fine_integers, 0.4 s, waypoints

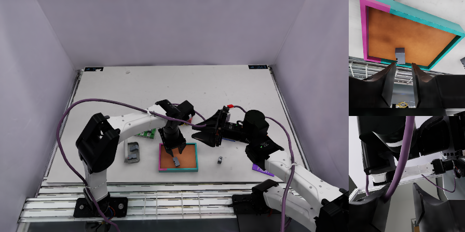R 187 -58 264, 33 94 -9, -27 0 -96, 36. L 198 13 77, 3 -2 -100, 33 -95 3, 30. Camera -172 7 881, 56 1 -83, -2 -100 -2
18732,-5775,26402,-15872,4875,-662,3572,19815,1252,7737,30708,5143,413,3048

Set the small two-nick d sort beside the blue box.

18715,-5772,26405,-15873,4866,-654,3594,18946,1883,6979,31052,5437,4,3135
